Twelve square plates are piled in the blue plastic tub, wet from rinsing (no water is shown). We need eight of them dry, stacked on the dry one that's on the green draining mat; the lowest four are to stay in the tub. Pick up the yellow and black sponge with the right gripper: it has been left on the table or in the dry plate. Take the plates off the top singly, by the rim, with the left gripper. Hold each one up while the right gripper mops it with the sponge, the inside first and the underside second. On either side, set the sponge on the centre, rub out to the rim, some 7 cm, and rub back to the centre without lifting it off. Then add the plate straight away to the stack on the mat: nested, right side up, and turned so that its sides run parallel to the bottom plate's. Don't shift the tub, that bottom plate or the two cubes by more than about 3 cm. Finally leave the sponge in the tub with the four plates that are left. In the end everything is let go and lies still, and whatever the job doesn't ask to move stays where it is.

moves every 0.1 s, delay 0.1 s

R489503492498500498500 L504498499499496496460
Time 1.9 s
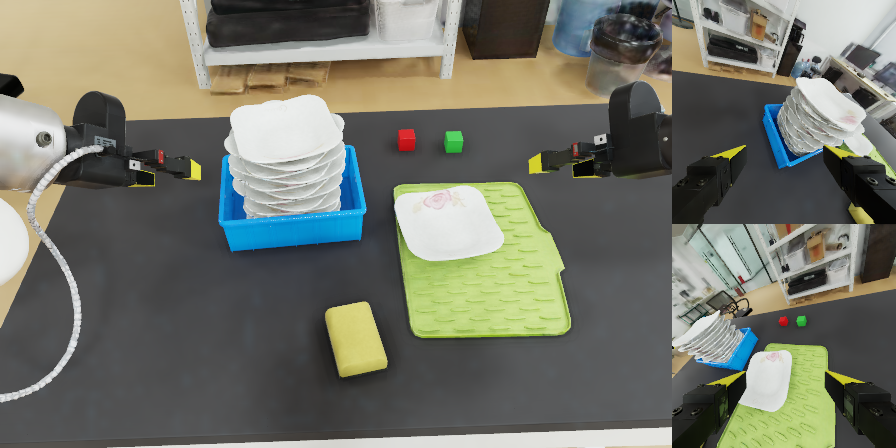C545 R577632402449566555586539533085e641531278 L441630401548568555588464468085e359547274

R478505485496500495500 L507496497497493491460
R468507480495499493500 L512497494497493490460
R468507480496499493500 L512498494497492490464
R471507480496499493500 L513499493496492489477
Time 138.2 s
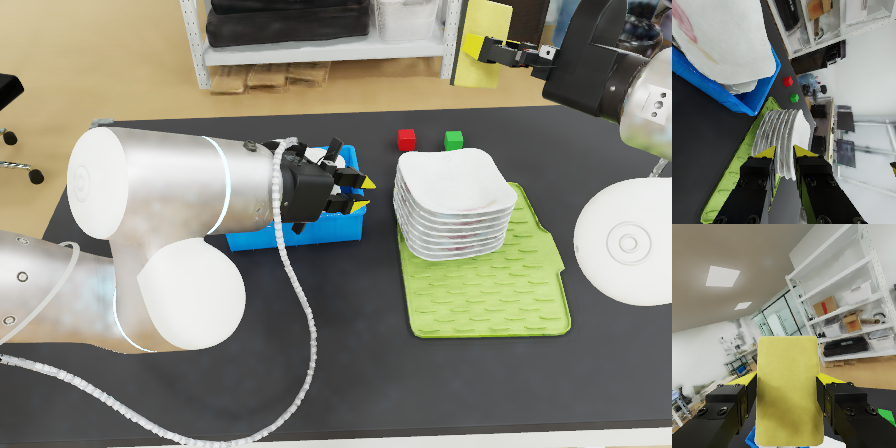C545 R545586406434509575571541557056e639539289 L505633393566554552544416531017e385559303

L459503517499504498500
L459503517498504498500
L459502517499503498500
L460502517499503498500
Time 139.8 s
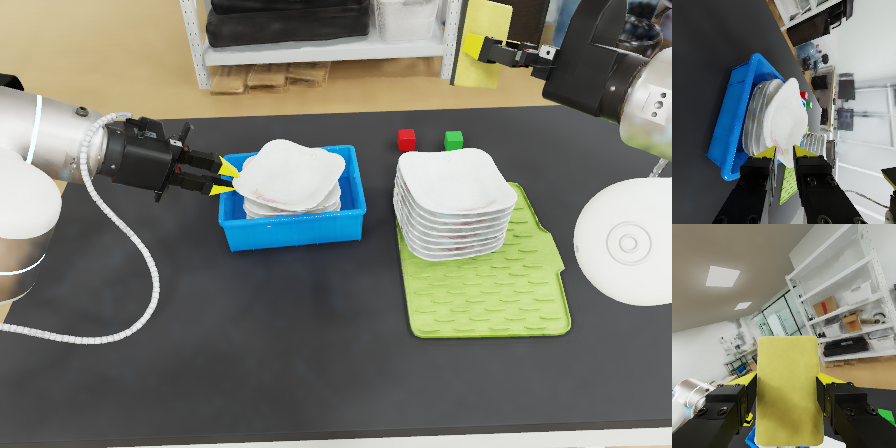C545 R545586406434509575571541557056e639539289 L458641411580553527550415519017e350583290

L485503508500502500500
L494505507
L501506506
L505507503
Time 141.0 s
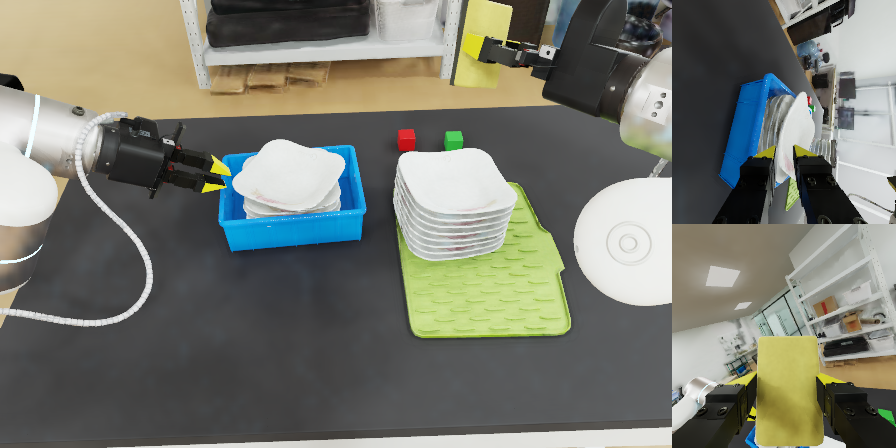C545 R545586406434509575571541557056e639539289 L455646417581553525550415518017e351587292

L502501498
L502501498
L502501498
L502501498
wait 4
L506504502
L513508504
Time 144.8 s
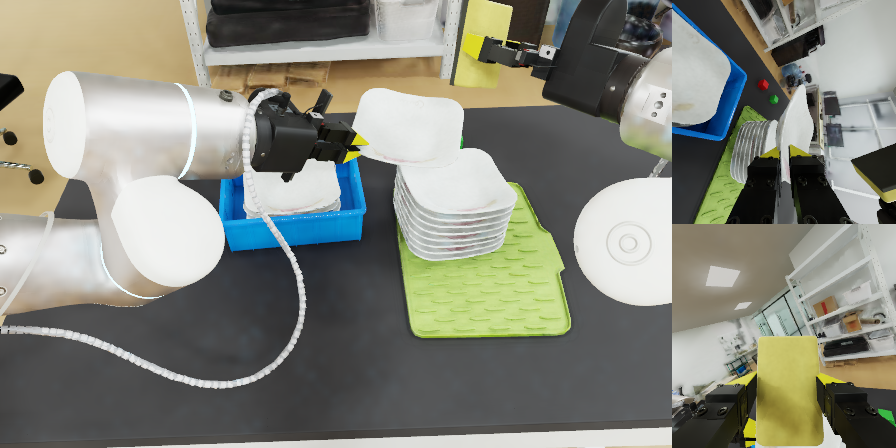C545 R545586406434509575571541557056e639539289 L509618402574546549545412514007e379567305

L537460488505498501494
L538458487505498501494
L534459489505498501494
L530465489504499501494
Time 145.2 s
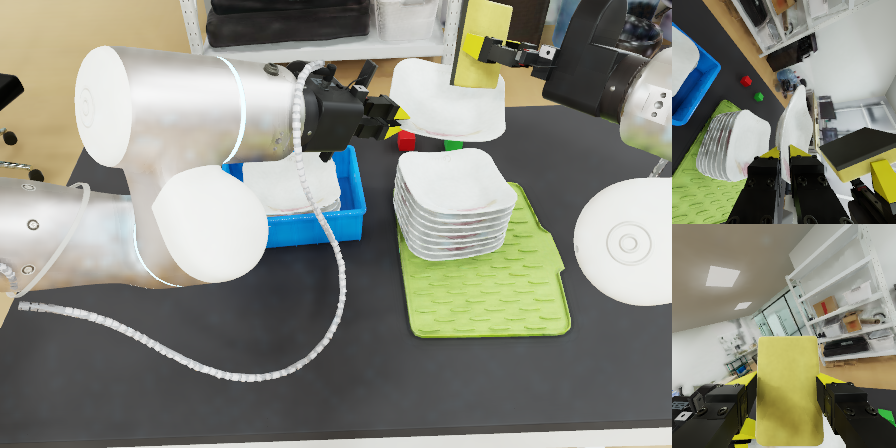C545 R545586406434509575571541557056e639539289 L522605398572543555544411513007e392554303

L517478494503499501494
L507489498
L501496502
L499497503
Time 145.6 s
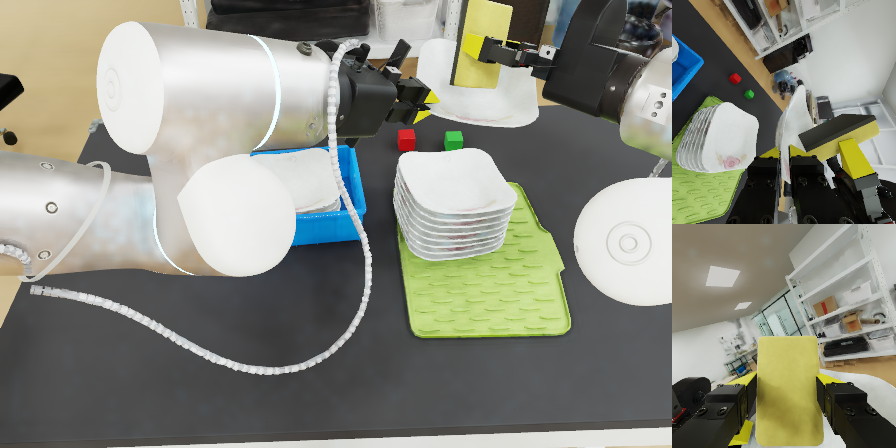C545 R545586406434509575571541557056e639539289 L528599395571543556545411511007e399546300

L499496502
L500497501
L500498501
L499498501
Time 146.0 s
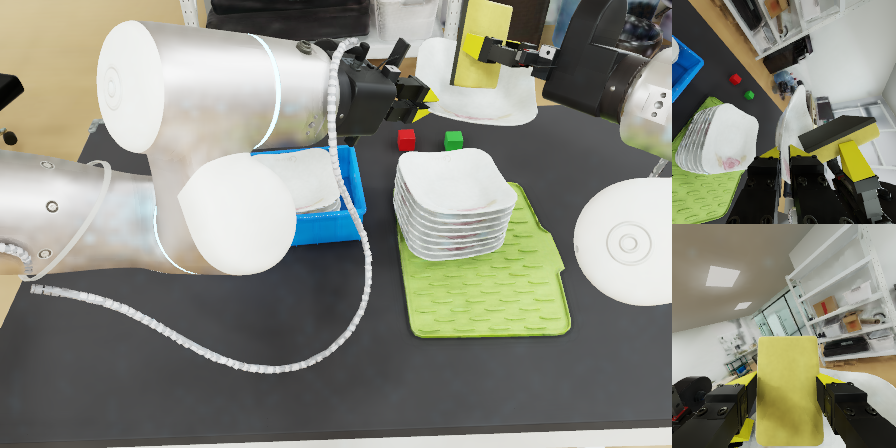C545 R545586406434509575571541557056e639540289 L528598395571543556545411511007e399546300

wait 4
R498508502500498498490
R495516505500497495490
R508514511498499497490
R518506515498499501490
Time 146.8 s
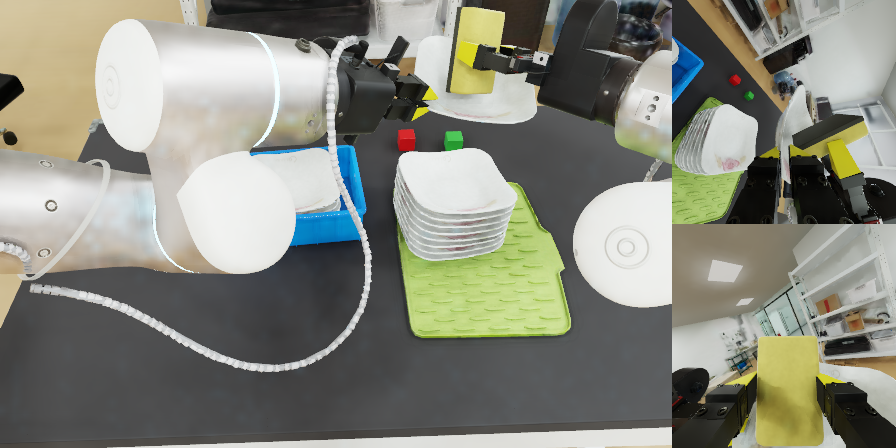C545 R543590407432513572570539560056e641542290 L527598395571542557545411511007e399546300

R528499519
R531499519498501503490
R529490517
R528483515
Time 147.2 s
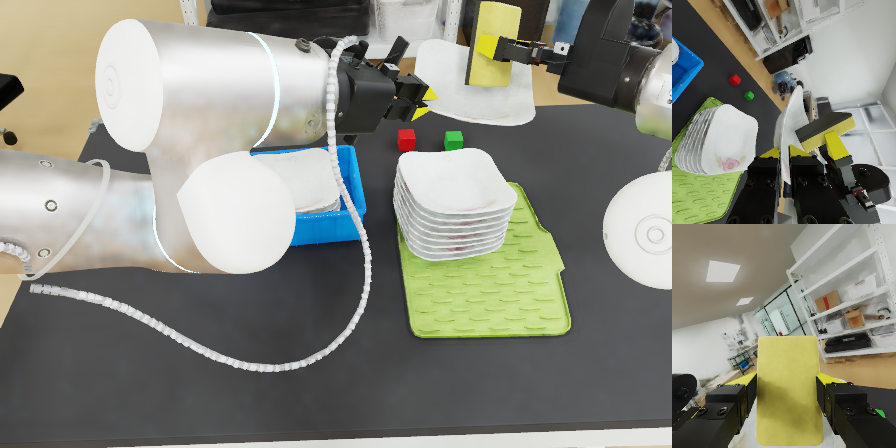C545 R552589414431513571569542559056e649548289 L527598395571542557545411511007e399546300

R526484514
R524489514
R508502505499501502490
R493509495499501503490
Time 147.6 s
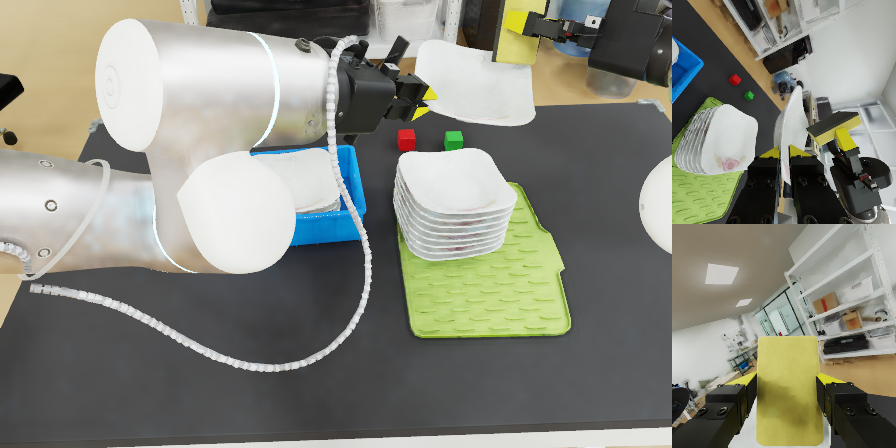C545 R560585418431512572569542559056e655552288 L527598395571542557545411511007e399546300

R478516487498499502490
R473520485
R473515485
R473510483499499500490
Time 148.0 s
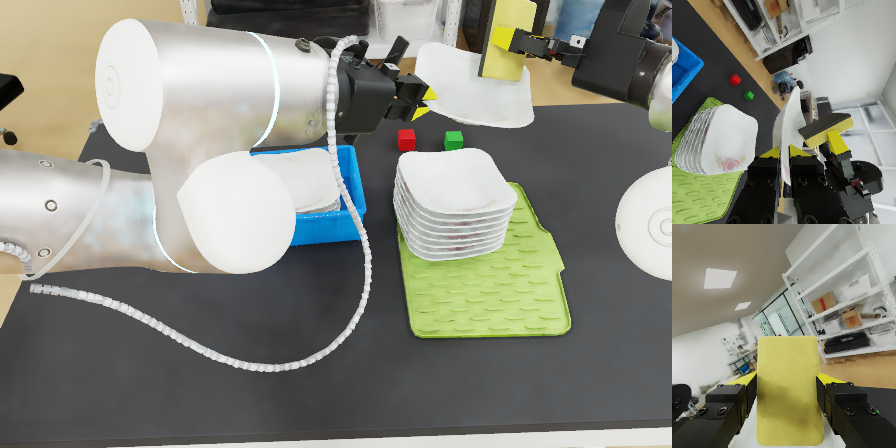C545 R554590414432510572568545558056e650550290 L527598395571542557545411511007e399546300

R473504482
R473503482499498500490
R491490485499500499490 L501501500498500498494
R511477489500502498490 L501501500495500496494
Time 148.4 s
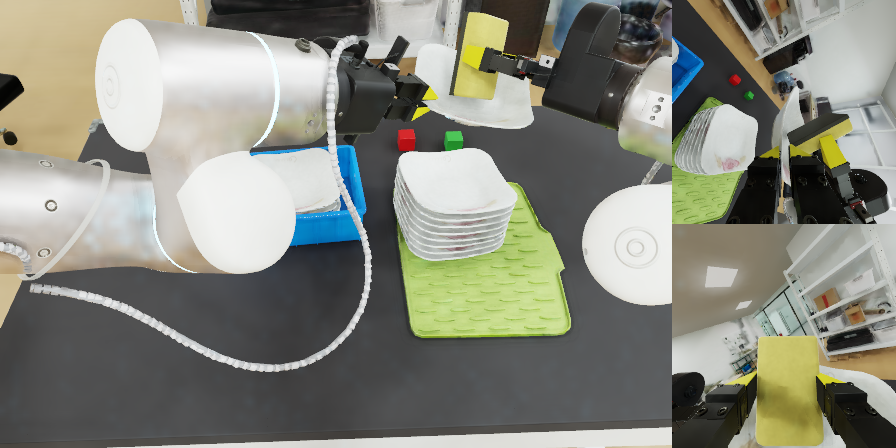C545 R545592408431511572567547557056e644545291 L527598396571542557544411511007e399546300

R515475493502502498490 L501501500495500497494
R522482493501503498490 L500500500493500495494
R529489491498504496490 L500499500490501493494
R533485490498504496490 L498499501490500492494
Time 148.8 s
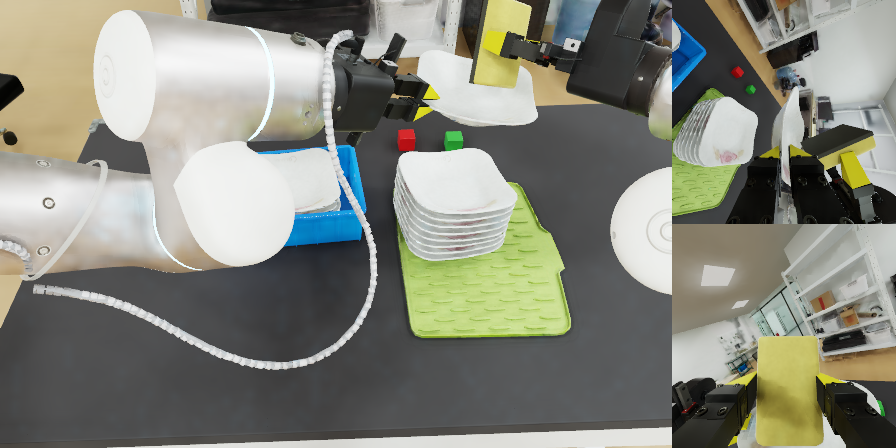C545 R554585404435515575572544553056e646538281 L528598395574543551538410521007e395550302

R534486489498504496490 L497498503489499491494
R537492489497504495490 L499500501488500491494
R532494490497503496490 L499499501490501492494
R528504490496504496490 L498499501488501491494
